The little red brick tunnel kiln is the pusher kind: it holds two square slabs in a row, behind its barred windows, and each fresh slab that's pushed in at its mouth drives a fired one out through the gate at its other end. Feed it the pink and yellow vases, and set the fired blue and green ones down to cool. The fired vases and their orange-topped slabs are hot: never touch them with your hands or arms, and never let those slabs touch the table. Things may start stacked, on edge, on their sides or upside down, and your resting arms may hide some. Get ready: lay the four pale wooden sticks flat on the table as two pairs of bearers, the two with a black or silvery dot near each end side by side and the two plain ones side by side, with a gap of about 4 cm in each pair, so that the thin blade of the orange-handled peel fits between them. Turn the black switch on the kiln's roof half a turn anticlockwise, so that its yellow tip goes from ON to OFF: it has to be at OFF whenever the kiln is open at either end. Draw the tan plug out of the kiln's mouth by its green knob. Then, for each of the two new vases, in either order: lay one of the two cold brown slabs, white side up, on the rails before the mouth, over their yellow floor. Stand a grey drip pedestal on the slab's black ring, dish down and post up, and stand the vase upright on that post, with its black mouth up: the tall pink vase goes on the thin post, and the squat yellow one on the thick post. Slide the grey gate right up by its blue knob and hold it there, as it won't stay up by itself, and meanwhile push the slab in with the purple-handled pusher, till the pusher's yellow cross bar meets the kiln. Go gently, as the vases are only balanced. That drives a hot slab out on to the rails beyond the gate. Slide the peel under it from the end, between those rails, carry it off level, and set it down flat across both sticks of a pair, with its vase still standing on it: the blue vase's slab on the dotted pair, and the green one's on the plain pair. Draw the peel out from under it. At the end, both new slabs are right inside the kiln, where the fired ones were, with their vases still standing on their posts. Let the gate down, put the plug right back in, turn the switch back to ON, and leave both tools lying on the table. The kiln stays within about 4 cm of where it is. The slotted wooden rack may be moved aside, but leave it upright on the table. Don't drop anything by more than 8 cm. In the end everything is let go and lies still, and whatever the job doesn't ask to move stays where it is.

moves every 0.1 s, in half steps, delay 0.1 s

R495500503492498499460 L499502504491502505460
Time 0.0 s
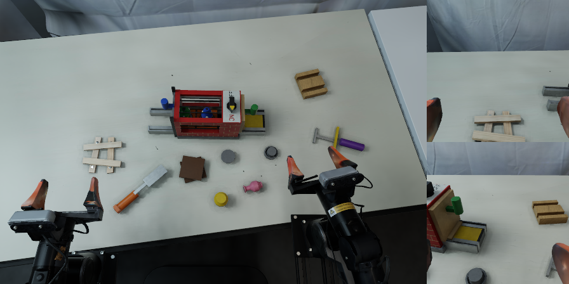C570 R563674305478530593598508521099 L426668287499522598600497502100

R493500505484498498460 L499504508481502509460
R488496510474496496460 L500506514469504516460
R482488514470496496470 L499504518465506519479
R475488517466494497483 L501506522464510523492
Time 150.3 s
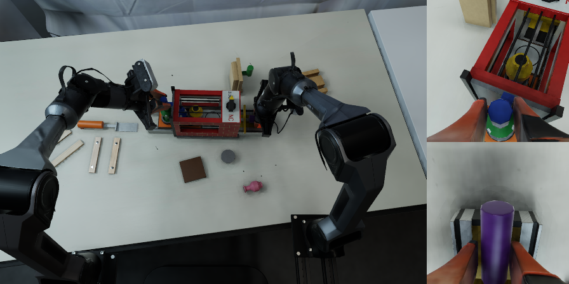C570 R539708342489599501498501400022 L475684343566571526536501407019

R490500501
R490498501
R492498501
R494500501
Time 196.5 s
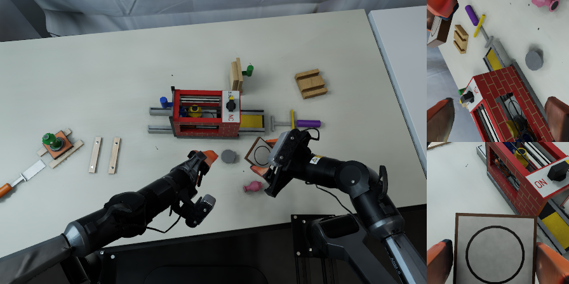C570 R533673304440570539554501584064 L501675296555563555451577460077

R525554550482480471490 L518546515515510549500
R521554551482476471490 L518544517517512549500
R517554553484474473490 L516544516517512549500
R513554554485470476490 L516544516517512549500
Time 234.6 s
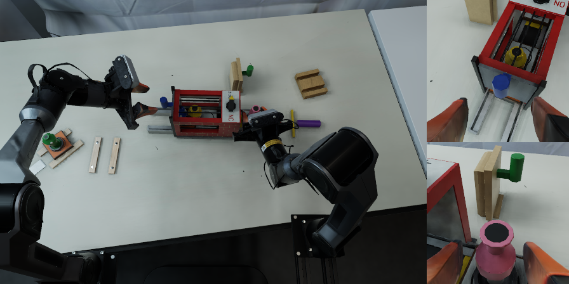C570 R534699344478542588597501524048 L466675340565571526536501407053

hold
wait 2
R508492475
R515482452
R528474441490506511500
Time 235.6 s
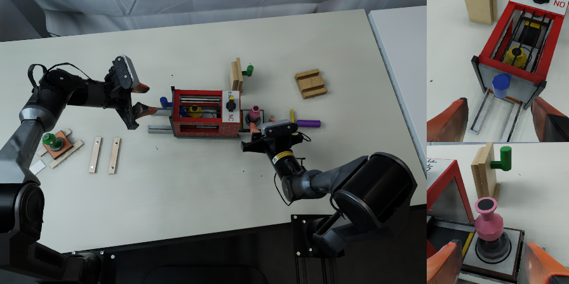C570 R540695333477547585597513519048 L466675340565571526536501407053

R544500476471526534500
R541500480473526533500
R541500482473528533500
R539500483473528533500
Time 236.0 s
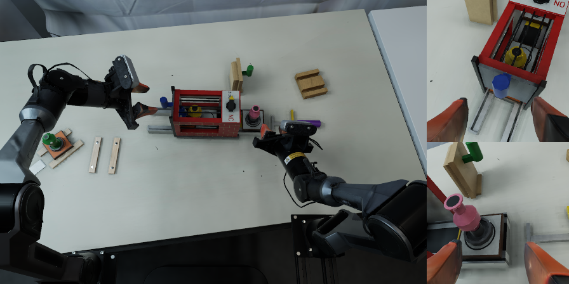C570 R547694329480555581594534500048 L466675340565571526536501407053

R538502485473530531500
R536500487473530531500
R533498493476530529500
R533494499476532529500
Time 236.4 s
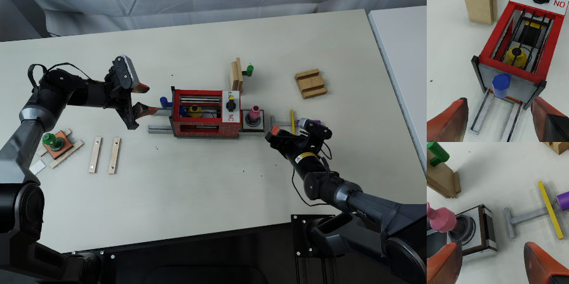C570 R554695326484564576585547478048 L466675340565571526536501407053

R532492502476532529500
R530492504474534527500
R530494504472534526500
R529496506473532522500
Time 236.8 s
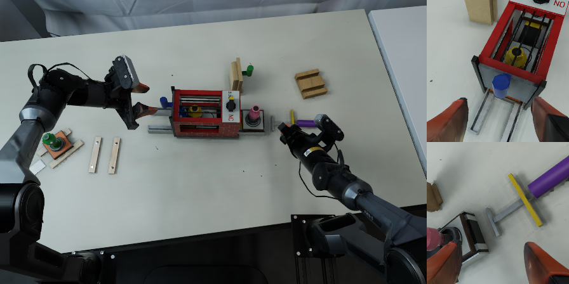C570 R559696326488572568571554455048 L466675340565571526536501407053

R529496508471534522500
R527496510471534522500
R529500510467534520500
R531504510465532517500
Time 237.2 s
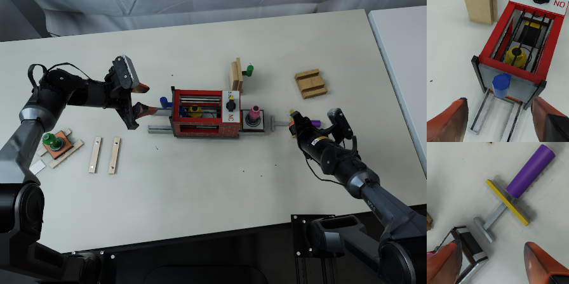C570 R564695327491581559553554434048 L466675340565571526536501407053

R531506510463532517500
R531506512463530517500
R529506512463530517500
R528506514461530517500
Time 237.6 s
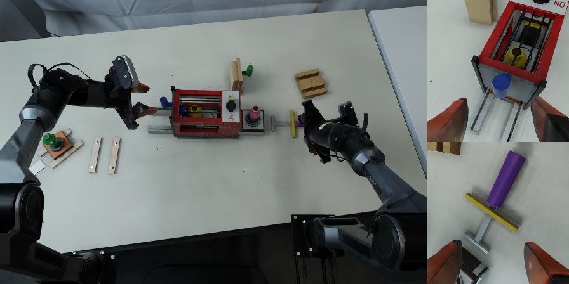C570 R569696330492590544534544417048 L466675340565571526536501407053

R528506516461530517500
R530508518460530515500
R529508520460528515500
R527508522460528513500
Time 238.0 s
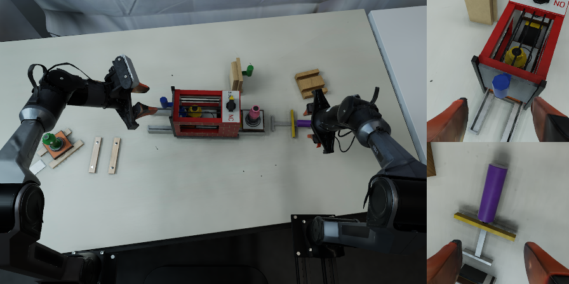C570 R574698333490596526516527405048 L466675340565571526536501407053

R525506522462526511500
R518504515471520508500
R513506510477514505500
R507510505483508504500
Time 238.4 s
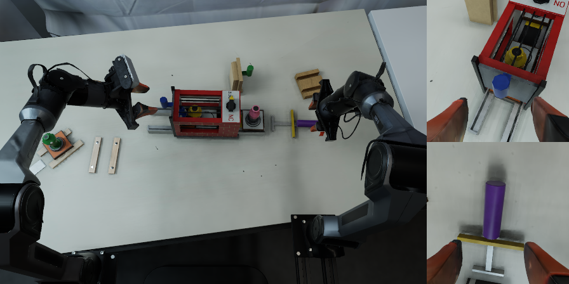C570 R577699338488599511502511401048 L466675340565571526536501407053

R505512505486506502500
R505510505488506502500
R505510507490506503500
R505508507490506503500
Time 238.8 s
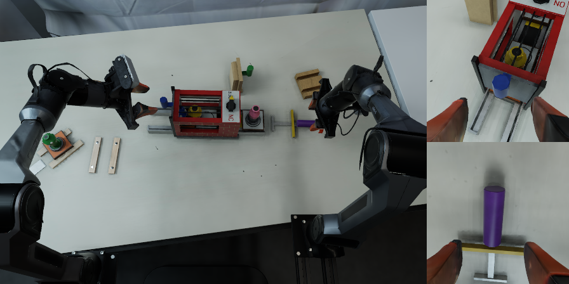C570 R578702340487599505499505400048 L466675340565571526536501407053

R505508505492506503500
R506502503494504503500
R504498499494502501500
R502496498
